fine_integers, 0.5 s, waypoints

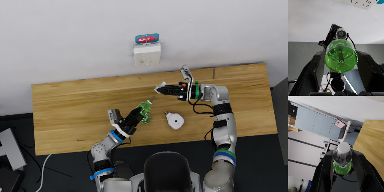R 335 5 243, 10 100 -1, 36 -4 -93, 27. L 271 70 208, 67 -68 30, -9 33 94, 44. Camera 28 64 1481, 22 0 -97, -2 -100 0
33529,516,24317,-15738,-2161,-3691,2697,27069,6986,20830,11371,5871,5282,4445

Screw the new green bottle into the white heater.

34529,-5246,19895,-18619,-3225,-5941,0,25432,8933,20323,11254,5812,5371,0
